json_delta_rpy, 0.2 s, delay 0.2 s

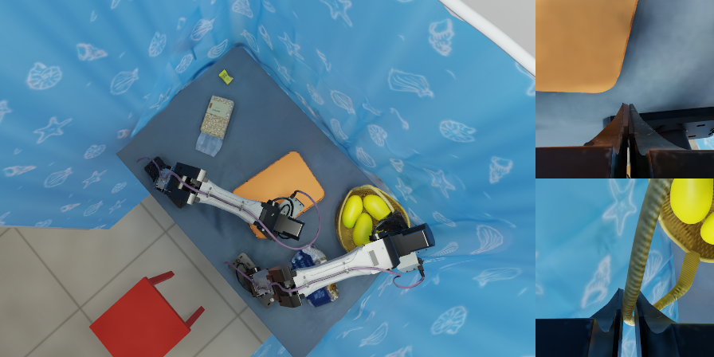R 447 -353 271, 55 -9 -83, -79 25 -56, 9. L 146 -147 71, 5 -14 -99, 7 -99 14, 0. Camera 137 -149 1356, 10 11 -99, 74 -67 0

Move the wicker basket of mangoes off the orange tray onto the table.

{"right": {"position": {"x": 0.5, "y": -0.2, "z": 1.7}, "rotation": {"roll": -0.1, "pitch": -0.1, "yaw": 0.0}, "grip": 0.57}, "left": {"position": {"x": -1.3, "y": -0.9, "z": -4.4}, "rotation": {"roll": 0.6, "pitch": 0.1, "yaw": -0.1}}}
